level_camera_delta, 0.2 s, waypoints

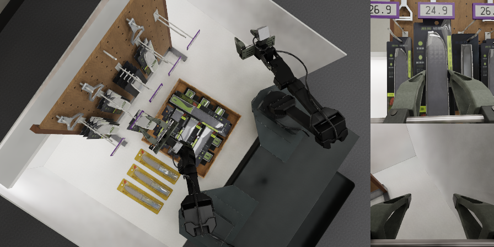R 249 1164 421, -41 56 72, 89 9 44, 68. L -146 1064 53, -73 -44 52, 59 -2 81, 38. Camera 1436, 0 100 5, 100 0 0

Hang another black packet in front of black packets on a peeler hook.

R500500500500500500501 L493503502498499501462
